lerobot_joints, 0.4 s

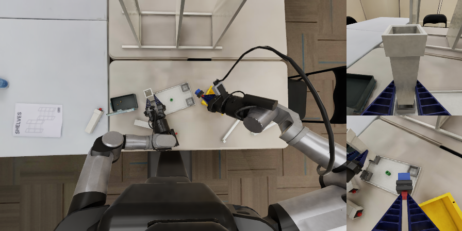R joints -77 -88 91 -113 -106 20 -99, 411 -184 192, 40 55 -73, 66 -73 -19, 11. L joints -51 17 -95 -85 -25 107 -31, 424 99 102, 92 32 -21, 33 -94 0, 34. Camera 299 0 849, 2 -4 -100, 0 -100 4
{"right_j1.pos": -77.2, "right_j2.pos": -87.6, "right_j3.pos": 90.9, "right_j4.pos": -113.4, "right_j5.pos": -106.4, "right_j6.pos": 20.3, "right_j7.pos": -98.9, "right_grip.pos": 10, "left_j1.pos": -51.1, "left_j2.pos": 16.9, "left_j3.pos": -94.7, "left_j4.pos": -85.5, "left_j5.pos": -25.0, "left_j6.pos": 107.3, "left_j7.pos": -31.0, "left_grip.pos": 33}

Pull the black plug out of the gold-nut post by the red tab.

{"right_j1.pos": -77.2, "right_j2.pos": -87.6, "right_j3.pos": 90.9, "right_j4.pos": -113.4, "right_j5.pos": -106.4, "right_j6.pos": 20.3, "right_j7.pos": -98.9, "right_grip.pos": 0, "left_j1.pos": -45.7, "left_j2.pos": 14.5, "left_j3.pos": -91.4, "left_j4.pos": -78.3, "left_j5.pos": -31.0, "left_j6.pos": 102.2, "left_j7.pos": -30.5, "left_grip.pos": 0}
